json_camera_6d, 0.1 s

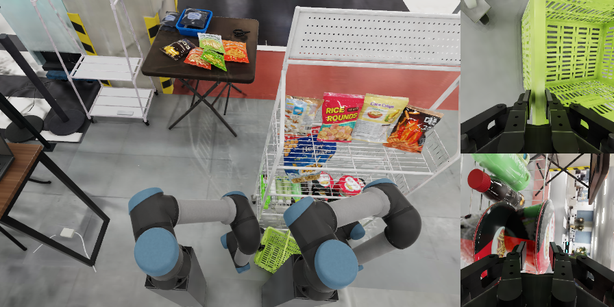R 567 221 1483, -21 -60 77, -4 -78 -62, 30. L 174 597 1607, 32 66 68, 84 14 -53, 17. Camera 1849, 2 -56 -83
{"right": {"position": [0.567, 0.221, 1.483], "rotation": [-0.976, 0.164, -0.141, -0.041, -0.782, -0.622], "gripper": 0.030}, "left": {"position": [0.174, 0.597, 1.607], "rotation": [0.443, -0.736, 0.512, 0.838, 0.138, -0.527], "gripper": 0.017}}

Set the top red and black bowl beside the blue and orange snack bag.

{"right": {"position": [0.566, 0.220, 1.483], "rotation": [-0.976, 0.166, -0.138, -0.046, -0.785, -0.618], "gripper": 0.017}, "left": {"position": [0.175, 0.597, 1.607], "rotation": [0.443, -0.736, 0.512, 0.838, 0.138, -0.528], "gripper": 0.000}}
